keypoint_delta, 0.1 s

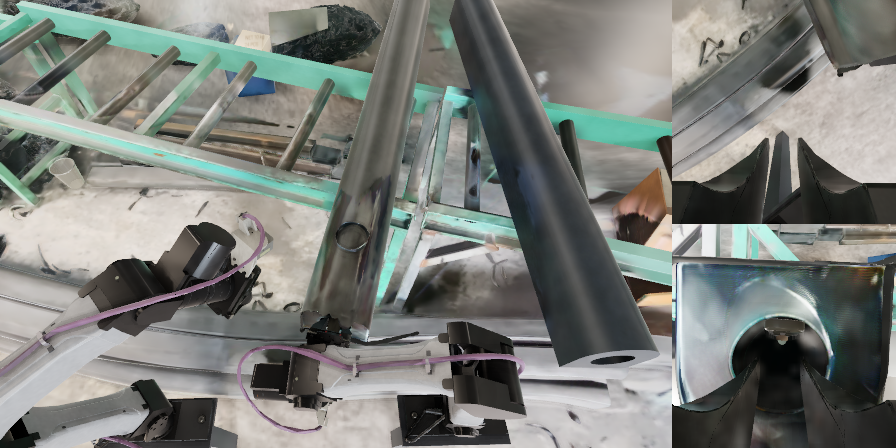R 18 747 245, 16 76 63, -97 2 22, 31. L -155 647 271, 41 78 47, 76 -1 -65, 21. Camera 1563, 2 83 55, 100 -3 0

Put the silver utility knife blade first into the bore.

R498502484509507489490507495 L500500500496500503503500497
